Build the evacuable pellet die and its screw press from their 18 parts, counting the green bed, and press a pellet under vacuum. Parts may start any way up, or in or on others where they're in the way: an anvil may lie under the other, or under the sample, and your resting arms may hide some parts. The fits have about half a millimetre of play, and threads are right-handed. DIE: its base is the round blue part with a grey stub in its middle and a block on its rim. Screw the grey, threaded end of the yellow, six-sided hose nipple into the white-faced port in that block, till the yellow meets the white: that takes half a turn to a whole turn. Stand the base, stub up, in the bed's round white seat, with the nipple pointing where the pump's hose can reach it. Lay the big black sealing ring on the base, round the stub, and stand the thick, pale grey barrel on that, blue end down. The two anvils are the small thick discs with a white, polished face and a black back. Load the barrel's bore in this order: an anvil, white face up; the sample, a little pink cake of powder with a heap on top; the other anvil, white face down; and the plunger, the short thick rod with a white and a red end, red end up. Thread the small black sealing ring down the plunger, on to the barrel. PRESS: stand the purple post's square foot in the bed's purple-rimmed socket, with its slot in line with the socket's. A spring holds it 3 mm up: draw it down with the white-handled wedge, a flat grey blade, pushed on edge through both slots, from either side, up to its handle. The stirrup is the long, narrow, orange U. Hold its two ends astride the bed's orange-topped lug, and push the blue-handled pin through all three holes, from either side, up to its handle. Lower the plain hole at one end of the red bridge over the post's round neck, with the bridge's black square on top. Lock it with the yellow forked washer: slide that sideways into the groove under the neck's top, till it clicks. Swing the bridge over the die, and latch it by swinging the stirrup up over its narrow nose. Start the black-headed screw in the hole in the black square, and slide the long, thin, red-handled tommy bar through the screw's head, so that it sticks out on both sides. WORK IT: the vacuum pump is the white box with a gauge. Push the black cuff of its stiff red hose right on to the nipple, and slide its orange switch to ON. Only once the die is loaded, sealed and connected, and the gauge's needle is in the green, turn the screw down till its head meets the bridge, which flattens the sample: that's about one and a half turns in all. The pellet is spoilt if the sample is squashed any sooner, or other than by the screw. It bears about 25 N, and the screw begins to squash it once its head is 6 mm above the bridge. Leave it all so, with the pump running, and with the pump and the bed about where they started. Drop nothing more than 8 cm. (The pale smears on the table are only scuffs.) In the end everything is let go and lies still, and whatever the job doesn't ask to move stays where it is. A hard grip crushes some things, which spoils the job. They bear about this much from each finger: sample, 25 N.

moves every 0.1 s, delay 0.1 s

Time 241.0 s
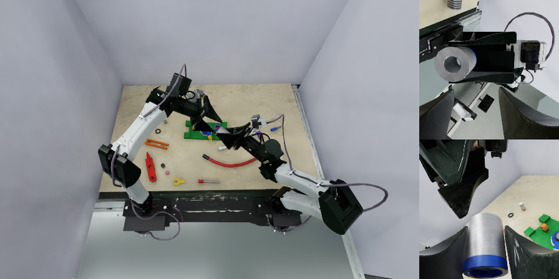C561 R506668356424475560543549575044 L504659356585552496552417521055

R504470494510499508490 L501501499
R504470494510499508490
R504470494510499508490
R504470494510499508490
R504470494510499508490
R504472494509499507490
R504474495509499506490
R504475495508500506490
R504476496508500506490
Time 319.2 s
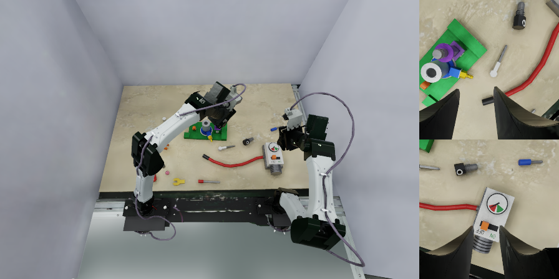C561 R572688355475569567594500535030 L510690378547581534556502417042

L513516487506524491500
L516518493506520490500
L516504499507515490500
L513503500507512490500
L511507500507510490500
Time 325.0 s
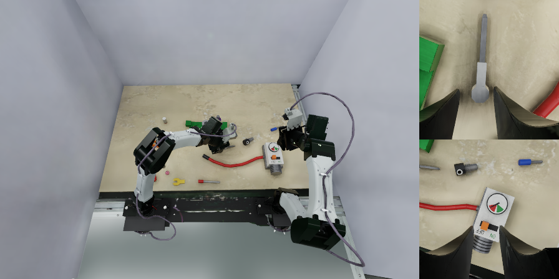C561 R572688355475569567594500535030 L511737370558580517528500404042

L502497499
L502497499
L502497499
L502497499
L502497499
L502497499
L502497499
L502497499
L502497500
L503497499
L504497498
L504496498500501499500
L505496497
L505496497
L505496498
L504496498
L504496499
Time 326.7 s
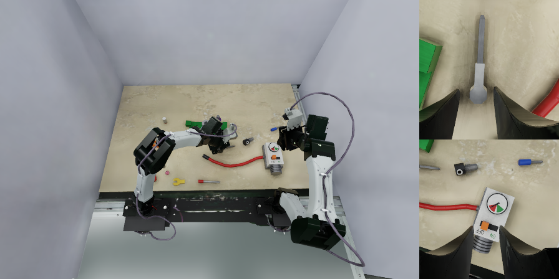C561 R572688355475569567594500535030 L511737370558579516528499404042

L504496499
L504496499
L504496499
L504496499
L503497499
L502497499
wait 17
L500499500500500499466
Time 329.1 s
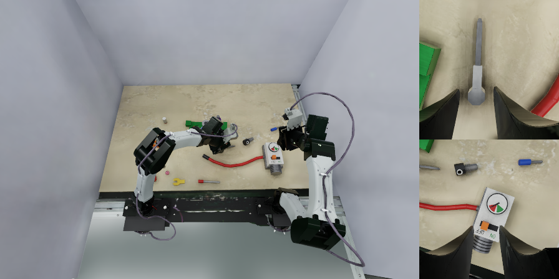C561 R572688355475569567594500535030 L512736369559579516527499404042

L500499500500500499466
L500499500500500499477
L500499501500500500491
L500499500500500500490
L500499500500500500490
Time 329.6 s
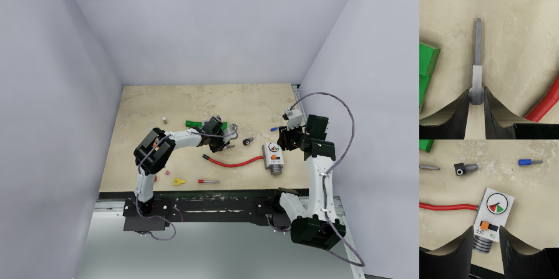C561 R572688355475569567594500535030 L512736369559579516527499404018

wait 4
L500487501501500498490
L500474501503499496490
L499470499502493497490
L498468498501487498490
L495484496498481502490
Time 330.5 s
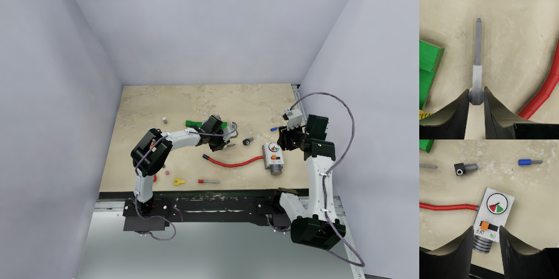C561 R572688355475569567594500535030 L513728369561577518530499405018

L491502494495476507490
L487513495494472510490
L485515497495470510490
L484514500497468509490
L484513502499467509490
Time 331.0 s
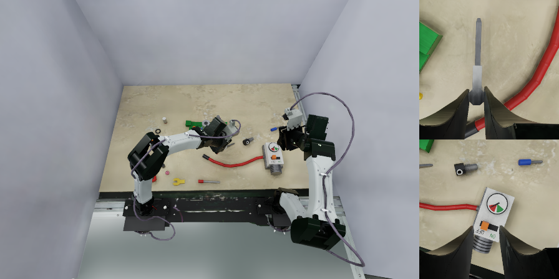C561 R572688355475569567594500535030 L512728365551582527554495416018

L484512502500467508490
L483512501501467508490
L483511502503466507490
L482511503504466507490
L482509504506466506490
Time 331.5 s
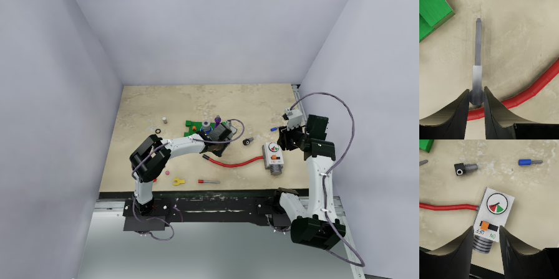C561 R572688355475569567594500535030 L510730362535585540579497438018

L481509504507466505490
L481508505509466504490
L480507506510466504490
L479506507511468504490
L478506508512470504490
